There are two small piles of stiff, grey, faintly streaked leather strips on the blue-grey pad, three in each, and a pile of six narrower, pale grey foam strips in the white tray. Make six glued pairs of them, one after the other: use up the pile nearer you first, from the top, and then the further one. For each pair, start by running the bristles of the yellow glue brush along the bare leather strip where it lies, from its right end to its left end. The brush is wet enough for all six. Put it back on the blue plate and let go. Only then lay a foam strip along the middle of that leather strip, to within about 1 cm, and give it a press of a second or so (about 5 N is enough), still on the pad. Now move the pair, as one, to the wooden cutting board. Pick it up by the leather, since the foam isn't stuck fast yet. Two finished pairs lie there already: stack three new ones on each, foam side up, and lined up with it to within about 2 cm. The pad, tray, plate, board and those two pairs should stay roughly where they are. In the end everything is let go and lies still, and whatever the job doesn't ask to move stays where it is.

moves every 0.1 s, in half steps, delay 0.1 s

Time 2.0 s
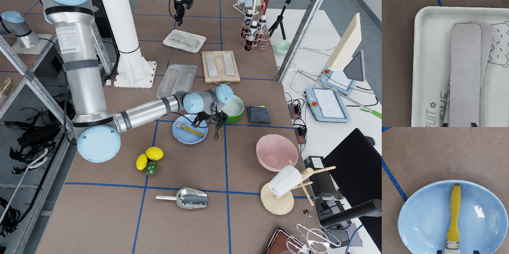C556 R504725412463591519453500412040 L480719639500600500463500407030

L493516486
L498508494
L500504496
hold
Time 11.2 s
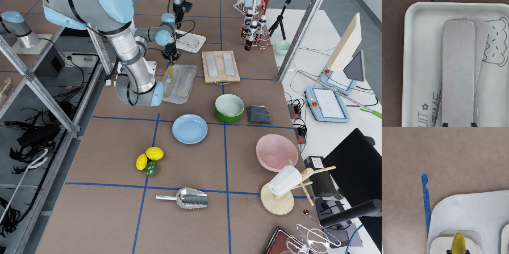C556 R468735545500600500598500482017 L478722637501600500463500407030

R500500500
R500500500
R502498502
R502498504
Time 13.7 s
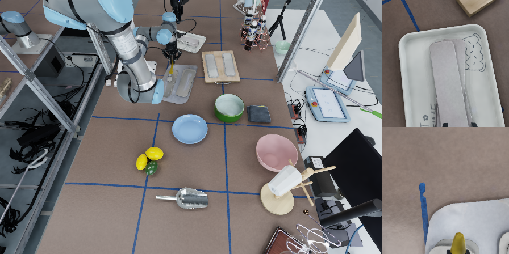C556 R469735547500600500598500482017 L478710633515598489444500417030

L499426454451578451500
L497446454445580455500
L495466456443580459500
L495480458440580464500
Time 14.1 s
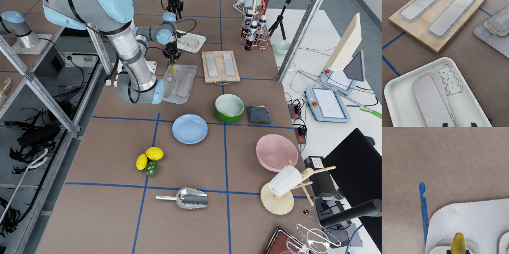C556 R469735547500600500598500482017 L479700627527587459417499444030

L493488458436580468500
L493490458432580474500
L493492456431580478500
L491492458431580484500
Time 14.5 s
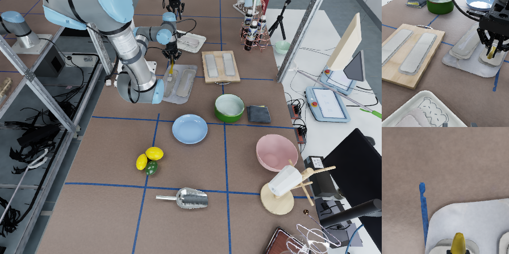C556 R469735547500600500598500482017 L478699621518569430404498474030

L492492460431580490500
L494494468441570494500
L494494474450560497500
L497496484464544500500
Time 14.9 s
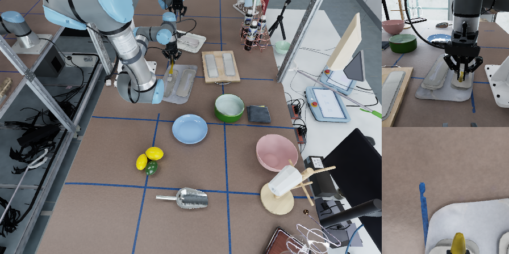C556 R469735547500600500598500482017 L477698617498549413400499502030

L499498490476530500500
L500500494486518501500
L500500496494510500500
hold
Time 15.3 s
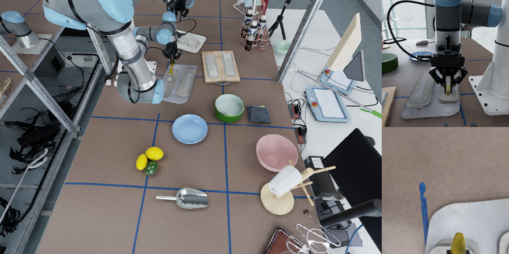C556 R469735547500600500598500482017 L477698615485538409401500517030

hold
hold
hold
hold
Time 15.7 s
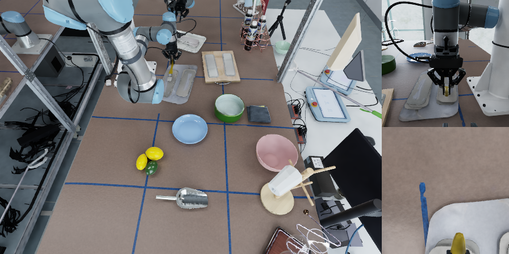C556 R469735547500600500598500482017 L477698615483537409402500518030

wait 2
R502494500 L502502504504494500500
R504486500 L502502506508490499500
R512472499 L503502516520474497500
R518456501 L502502524532462496500
R523452485500504500490 L502504536546448499500
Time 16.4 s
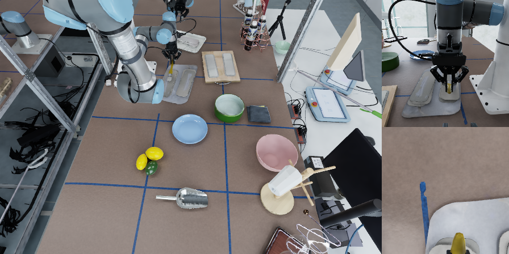C556 R469734546500600500598500482017 L477698616488541409401500513030

R522456471500510500490 L503504546556436500500
R520466437500520500490 L503504552565430506500
R518478407500530498490 L504504558569426510500
R518488377500540498490 L504504560571424516500
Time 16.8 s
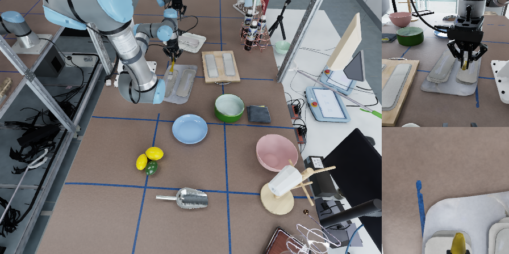C556 R472729543500600500598500479017 L478699620509559420401498488030

R517494357500546498490 L504502562569422520500
R516496345500550498490 L502504562568422526500
R516496341500552500490 L500504562564422530500
R515496353500548500490 L498518562562422536500
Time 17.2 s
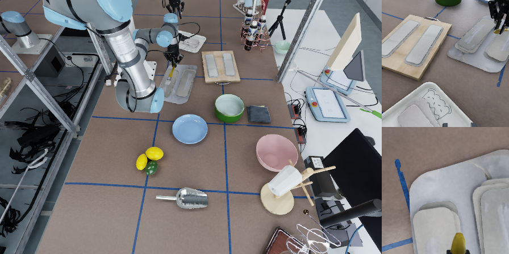C556 R473728527500600499592499462017 L478700626525580446410498457030

R514496369500542500490 L498530562559420540500
R510496401500532500490 L496554562555420547500
R508498429500522500490 L496572558549420551500
R505498456500514500490 L495586554541424550500
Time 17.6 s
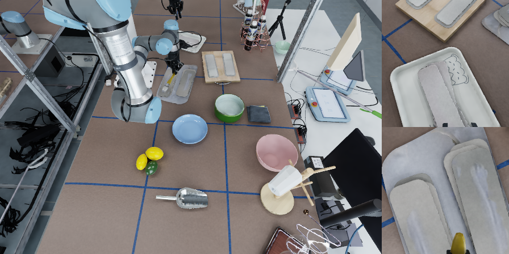C556 R475728512500600499584499446017 L478704634523594476429499429030

R504498476500508500490 L497594548535428550500
R503498486 L496586538527444540500
R504498494 L498576528520456531500
R502498496 L499554516511472521500
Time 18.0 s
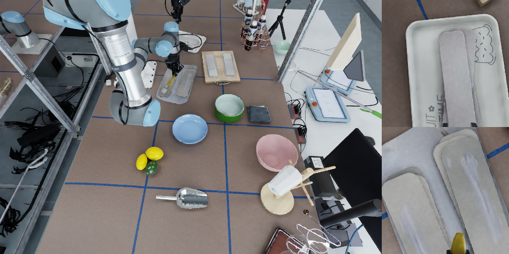C556 R475728508500600499582499443017 L478715640507600495453499412030

R502498498 L499536510507484512500
L500520506504492506500
L500512502
L500506502
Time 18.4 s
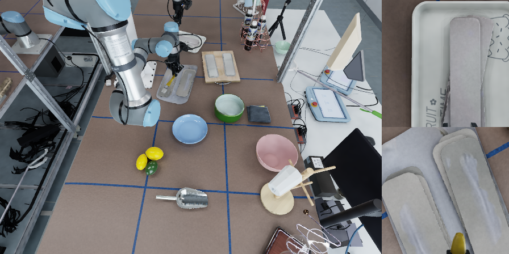C556 R475728508500600499582499442017 L478720641501600500461500408030

hold
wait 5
R502510506
R503522512
R503534516
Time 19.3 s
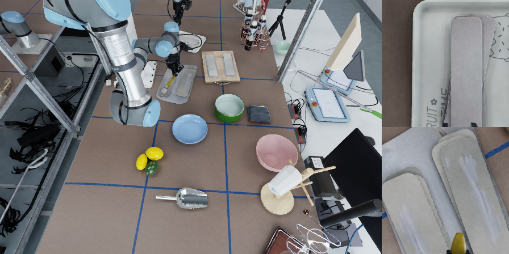C556 R475728507500600499581499442017 L478720641501600500461501408030

R503542522502500498490
R501542520
R499540516
R502532524
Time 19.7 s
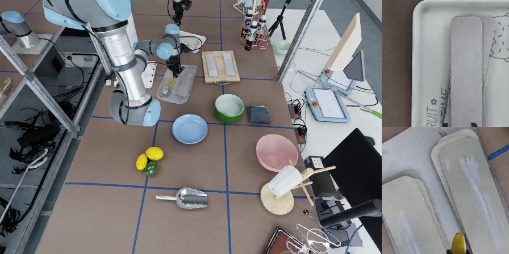C556 R476733509501600500581499442017 L478720641501600500461501408030

R502526534
R508520558
R511514577
R514510593
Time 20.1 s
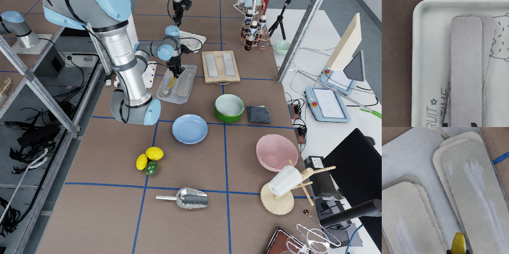C556 R477735513501600500581499442017 L478720641501600500461501408030

R514508603
R515506607
R515504609
R517504609
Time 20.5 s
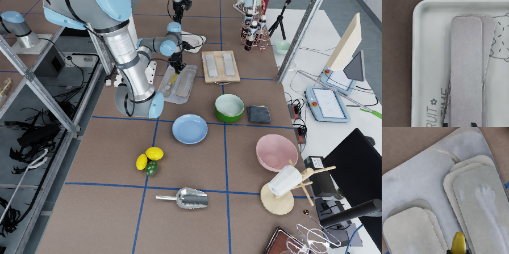C556 R479737526501600500581499442017 L478720641501600500461501408030

R517504611
R517504611
R517504611
R517504613
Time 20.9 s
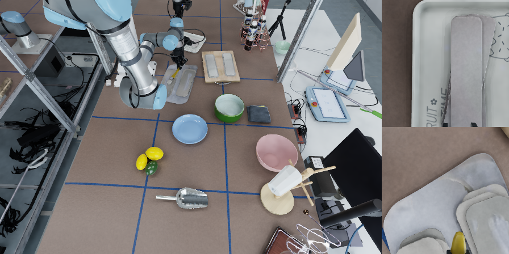C556 R481737537501600500581499442017 L478720641501600500461501408030

R515504613
R515504613
R515504613
R515504611
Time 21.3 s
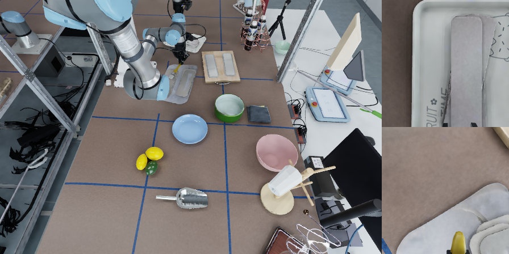C556 R484738550501600500581499442017 L478720641501600500461501408030

R515504611
R515502611
R515502611
R514482591500502502490
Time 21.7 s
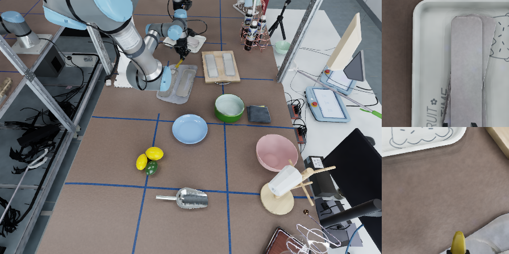C556 R486738563501600500581499442017 L478720641501600500461501408030

R512462571
R511430517500510502490
R514406469500518500490
R520414409498528500490
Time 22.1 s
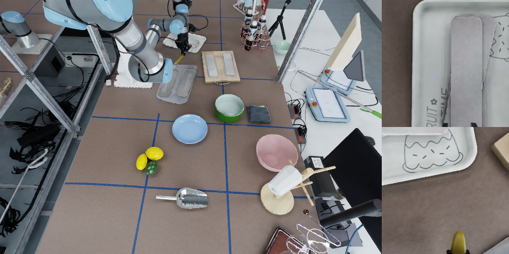C556 R488734571500600500580500441017 L478720641501600500461501408030

R521430362496536502490
R523458324492544506490
R526476304489548511490
R525488292487552515490
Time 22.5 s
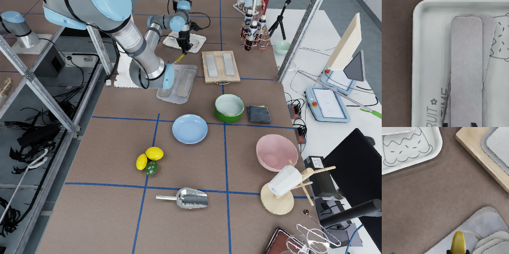C556 R490725557499600499572500430017 L478720641501600500461501408030

R527494288485552519490
R525496284485554523490
R525498284486554525490
R525498284486554525490
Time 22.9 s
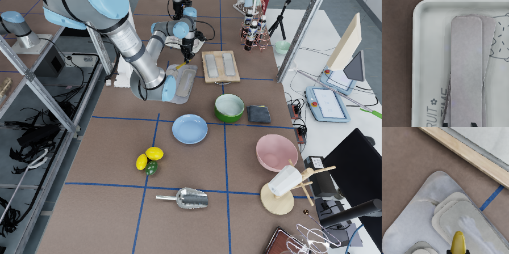C556 R494724532491599494555500416017 L478720641501600500461501408030

R525498284488554525490
R527498284491554521490
R527498286495554516490
R527498286497554510490 L498502498
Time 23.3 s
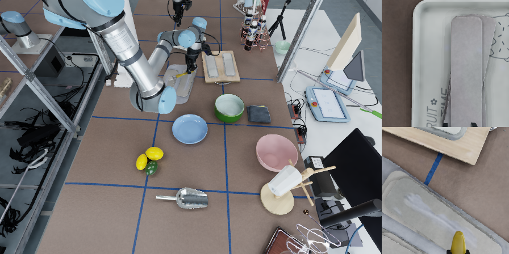C556 R497724506480598492535500406017 L478720641501600500461501408030

R527498286498554506490 L496506498
R527498286498554502490 L480524497
R527498286500554500490 L466544494
R527496286500552500490 L448574495
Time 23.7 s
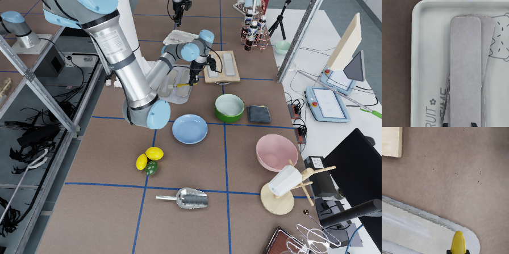C556 R500724480475597496513500401017 L477721641501600500461500408030

R527496286500552500490 L434596494
R527496286500552500490 L439604494
R529498286500554500490 L450604495
R529498286500554500490 L466586498
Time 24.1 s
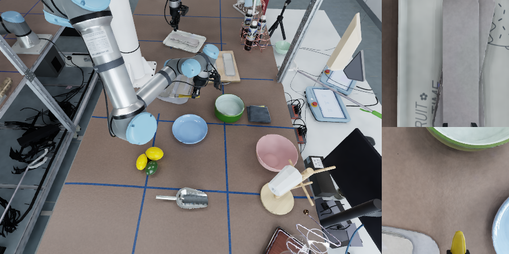C556 R504724455475597502491499400017 L471731640501600500461501408030

R529498288500554500490 L480570497
R527504294500552500490 L488552497
R526508302500550500490 L494540498
R522532332500542500490 L496528498
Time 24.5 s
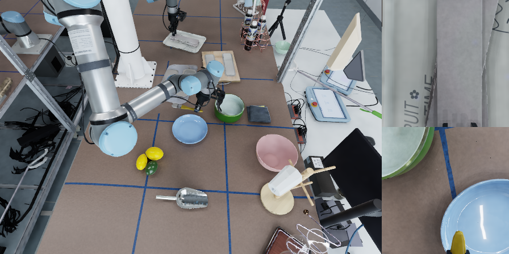C556 R508724430477597507469500405017 L467740640501600500461501408030

R517556359500534500490 L498520498
R510572401500524500490 L498514498
R506582435500516500490 L500508498
R504566462500510500490 L500506498
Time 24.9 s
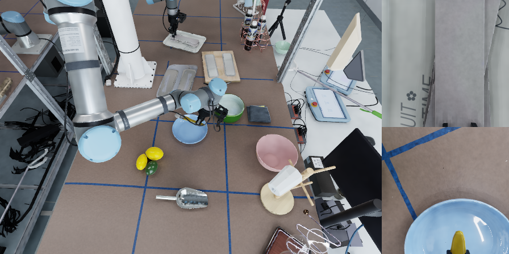C556 R510729412478597511455500411017 L467742640501600500461501408030

R501548480 L500504498
R498532492
R498518496
R498512498
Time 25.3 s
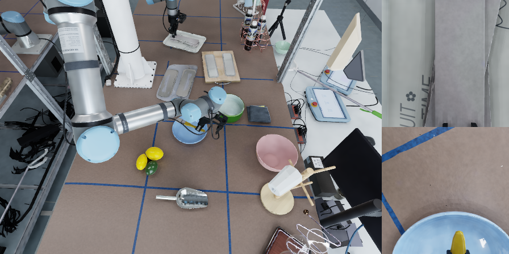C556 R511735409479597512452500412017 L467743640501600500461501408030

R498508498
R498506500
R498504500
R498504500
